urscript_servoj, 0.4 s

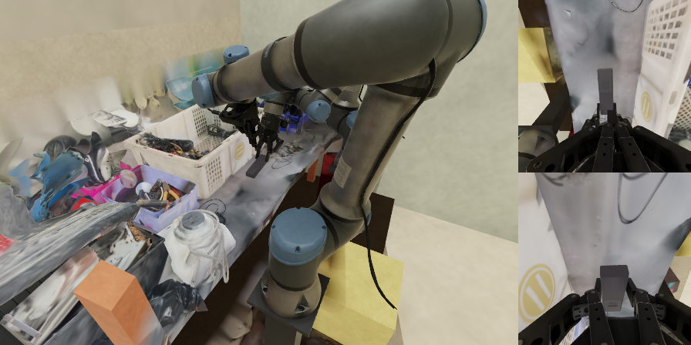R joints -44 -85 -145 -21 107 137, 311 -85 81, 0 43 -91, -100 -2 -2, 38. L joints -113 -81 -121 -62 76 -114, 317 -16 189, 0 -25 -97, 100 -1 0, 0. Camera -114 703 627, 40 -72 -57, -87 -49 1
servoj([-0.7684, -1.4873, -2.5325, -0.3642, 1.8637, 2.3827]) # right
rq_move(145) # right
servoj([-1.9708, -1.4210, -2.1086, -1.0885, 1.3343, -1.9832]) # left
rq_move(254) # left

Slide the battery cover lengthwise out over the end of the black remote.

servoj([-0.7713, -1.6434, -2.5800, -0.1681, 1.8699, 2.3962]) # right
rq_move(255) # right
servoj([-2.0120, -1.5323, -2.2267, -0.8617, 1.3814, -2.0479]) # left
rq_move(255) # left
